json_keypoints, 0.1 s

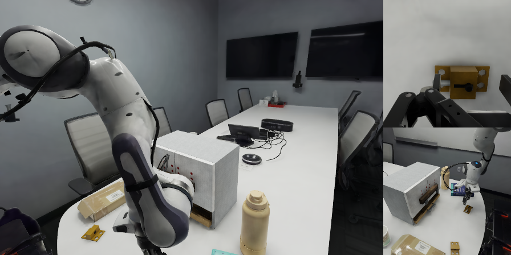R 357 -252 77, 2 -2 -100, -29 -96 1, 77. Camera 64 -586 664, 81 50 -30, 51 -86 -3
{"arm": {"points": [354.1, -250.2, 197.1, 370.9, -206.0, 76.7, 342.9, -298.5, 77.6]}}

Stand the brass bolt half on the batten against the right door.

{"arm": {"points": [354.8, -251.2, 184.8, 368.4, -205.1, 64.8, 341.4, -297.2, 64.8]}}
